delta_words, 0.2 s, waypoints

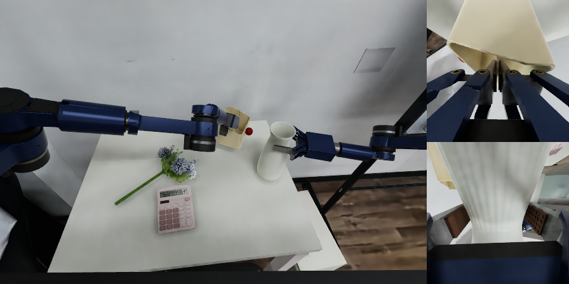R 204 487 473, -98 -1 22, -22 1 -98, 69. L 75 521 593, 29 69 66, -92 0 40, 2. Base. Camera 678, 0 73 69, 100 0 0

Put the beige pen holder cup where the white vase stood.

R down 3 near 1 tipaway 0 close 10 L right 4 down 11 away 5 tipaway 0 close 2 B500500500
